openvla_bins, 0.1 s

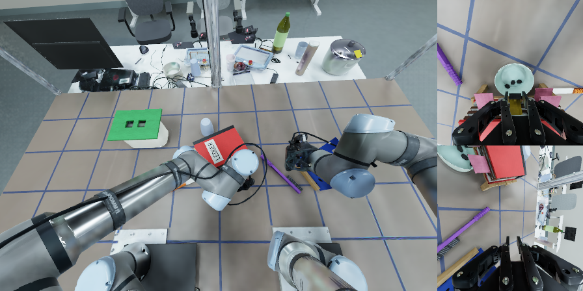R 315 -3 647, -1 -30 95, -7 -95 -30, 21. L 57 112 730, -6 21 98, -90 41 -14, 36. Camera 810, -5 -42 -91

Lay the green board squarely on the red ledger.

128 128 128 128 128 128 63 127 122 116 128 128 128 106
